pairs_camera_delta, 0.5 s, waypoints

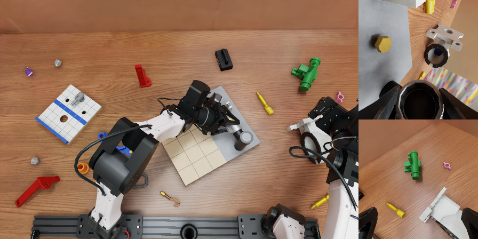R 416 -21 679, 33 -49 81, 82 58 1, 94. L 175 18 843, 90 24 37, 44 -54 -72, 41. Camera 888, 0 -36 -93

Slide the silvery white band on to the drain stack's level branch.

R: position x=+1 y=+0 z=+0 rotation rx=+0.1 ry=+0.0 rz=+0.0 | L: position x=+6 y=+10 z=-4 rotation rx=+0.3 ry=-1.0 rz=-0.6 grip=-41
